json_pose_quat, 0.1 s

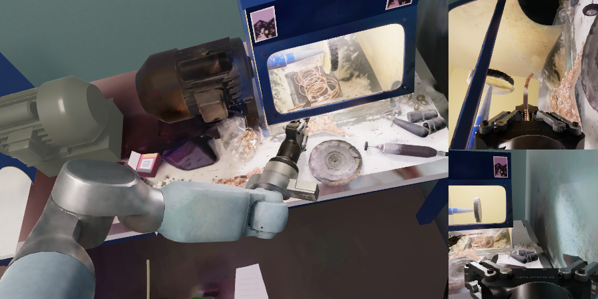R 422 -204 182, 95 15 -27, 16 -99 2, 104. L 659 98 73, 98 -20 0, -3 -12 -99, 8. Camera 122 37 740, 48 30 -82, 22 -95 -22
{"right": {"position": [0.422, -0.204, 0.182], "rotation": [0.042, -0.793, -0.071, -0.604], "gripper": 0.104}, "left": {"position": [0.659, 0.098, 0.073], "rotation": [0.411, -0.481, 0.520, -0.574], "gripper": 0.008}}

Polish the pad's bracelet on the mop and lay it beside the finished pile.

{"left": {"position": [0.628, 0.093, 0.073], "rotation": [0.387, -0.500, 0.518, -0.576], "gripper": 0.000}}
